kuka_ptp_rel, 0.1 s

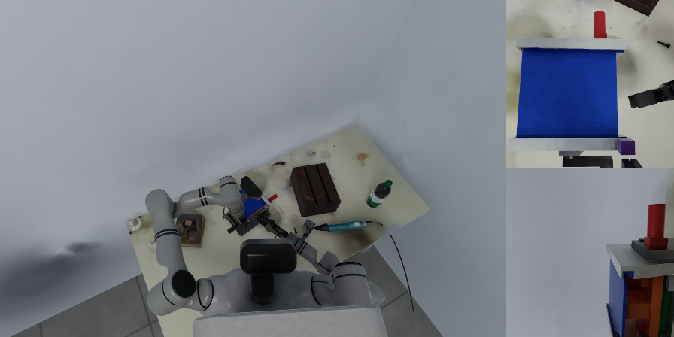R joints -4 109 -127 -70 -18 -45 121, 337 -23 148, 63 78 2, 2 1 -100, 25. L joints -76 -84 125 93 99 91 156, 315 56 182, 8 -11 -99, -81 -58 0, 4. Camera -146 48 1287, 54 -4 -84, -4 -100 2

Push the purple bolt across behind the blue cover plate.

R: PTP_REL {A1 -2.78, A2 -3.44, A3 -1.06, A4 -6.42, A5 -0.32, A6 5.17, A7 1.87}
R: GRIP(25.5)
L: PTP_REL {A1 0.40, A2 -0.30, A3 0.41, A4 -0.04, A5 0.48, A6 -0.41, A7 0.12}
L: GRIP(3.0)
